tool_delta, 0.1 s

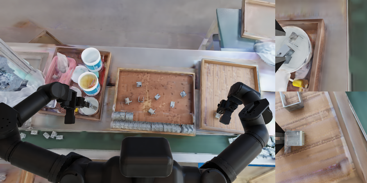R 534 1200 323, -1 100 -3, -89 0 45, 6. L -320 1108 334, 20 98 9, -98 20 3, 38. Camera 1227, 0 93 36, 100 0 0

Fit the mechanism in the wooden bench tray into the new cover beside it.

R500500499500500500494 L500500500500500500501
